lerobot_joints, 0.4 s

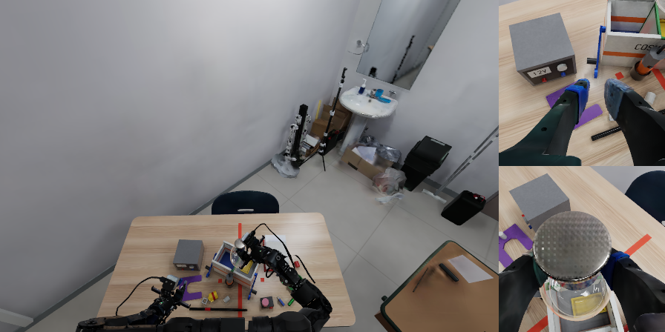R joints 32 37 -38 108 50 9 -48, 342 -7 282, 53 68 -51, 79 -61 0, 39. L joints -4 -109 70 127 -74 10 -34, 213 226 248, 78 -34 -52, -40 -92 0, 16. Camera -86 -20 1222, 70 -3 -71, -3 -100 2
{"right_j1.pos": 31.9, "right_j2.pos": 36.5, "right_j3.pos": -38.3, "right_j4.pos": 107.6, "right_j5.pos": 50.3, "right_j6.pos": 8.7, "right_j7.pos": -47.9, "right_grip.pos": 42, "left_j1.pos": -4.1, "left_j2.pos": -109.1, "left_j3.pos": 70.0, "left_j4.pos": 127.3, "left_j5.pos": -74.0, "left_j6.pos": 10.2, "left_j7.pos": -33.9, "left_grip.pos": 17}

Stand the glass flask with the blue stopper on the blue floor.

{"right_j1.pos": 38.4, "right_j2.pos": 22.0, "right_j3.pos": -45.5, "right_j4.pos": 94.2, "right_j5.pos": 42.6, "right_j6.pos": 7.3, "right_j7.pos": -45.4, "right_grip.pos": 0, "left_j1.pos": -4.1, "left_j2.pos": -109.1, "left_j3.pos": 70.0, "left_j4.pos": 127.3, "left_j5.pos": -74.0, "left_j6.pos": 10.2, "left_j7.pos": -33.9, "left_grip.pos": 18}
